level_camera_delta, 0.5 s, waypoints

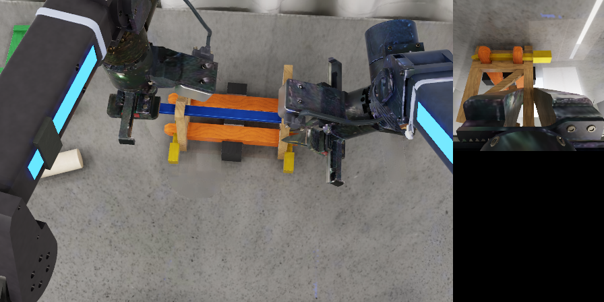R 89 749 302, -69 73 5, -8 -1 -100, 14. L -105 687 319, 7 100 -1, 9 1 100, 22. Camera 834, 0 94 35, 100 0 0

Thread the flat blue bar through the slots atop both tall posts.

R500500500500500500486 L524500498500501498478
